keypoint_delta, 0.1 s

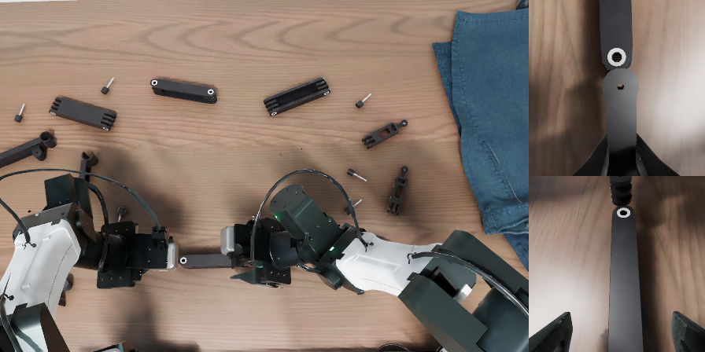R -65 867 160, -79 61 -4, -3 3 100, 59. L -216 864 156, 40 91 4, 2 3 -100, 13. Camera 907, -2 94 34, 100 2 0

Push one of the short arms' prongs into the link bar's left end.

R490504499501501495499499504 L496509499489504506489507479
